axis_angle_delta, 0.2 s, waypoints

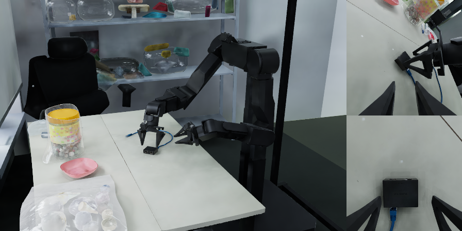R 531 95 38, 24 25 -94, 73 -68 0, 75. L 429 193 89, 80 -46 -38, -9 -73 68, 30. Camera 993 1686 787, -32 -88 -34, -94 34 0

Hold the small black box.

right position: 0.0 1.0 -0.7; rotation: 0.68 -0.28 0.68 0.8; gripper: 7.5
left rotation: 0.77 0.52 0.38 0.1; gripper: 2.9
